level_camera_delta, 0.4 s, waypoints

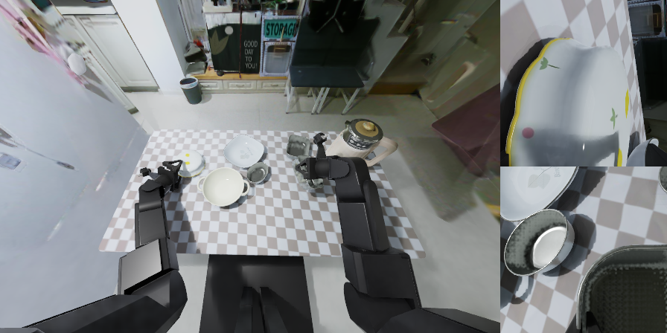R 169 465 262, -49 76 44, 87 41 27, 2. L -318 568 321, 21 46 86, 29 -87 40, 72. Base. Camera 615, -1 87 50, 100 1 0

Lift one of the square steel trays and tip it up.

R472456508499512546498 L478490471500499500499 B500500500
